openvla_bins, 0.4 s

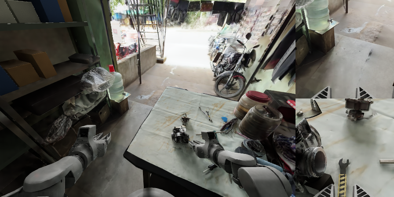R 281 276 680, -8 15 99, 99 -6 9, 23. L -221 193 568, -2 0 100, 100 -1 2, 30. Base. Camera 649, 0 -81 -59

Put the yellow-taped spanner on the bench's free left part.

128 133 129 128 128 128 49 128 128 128 128 128 128 65 128 128 128
